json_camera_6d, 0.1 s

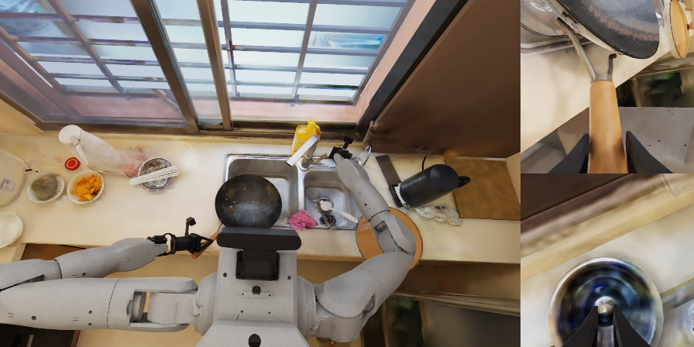R 435 -105 1402, 25 -16 96, 89 43 -16, 13. L -222 292 1104, 81 7 58, 58 3 -81, 29. Camera 1281, 1 -37 -93
{"right": {"position": [0.435, -0.105, 1.402], "rotation": [0.382, -0.890, -0.250, 0.891, 0.427, -0.157], "gripper": 0.013}, "left": {"position": [-0.222, 0.292, 1.104], "rotation": [0.076, -0.997, 0.018, 0.584, 0.030, -0.811], "gripper": 0.029}}

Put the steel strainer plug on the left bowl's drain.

{"right": {"position": [0.437, -0.106, 1.397], "rotation": [0.380, -0.889, -0.257, 0.891, 0.426, -0.159], "gripper": 0.000}, "left": {"position": [-0.264, 0.296, 1.106], "rotation": [0.069, -0.997, -0.028, 0.580, 0.063, -0.812], "gripper": 0.000}}
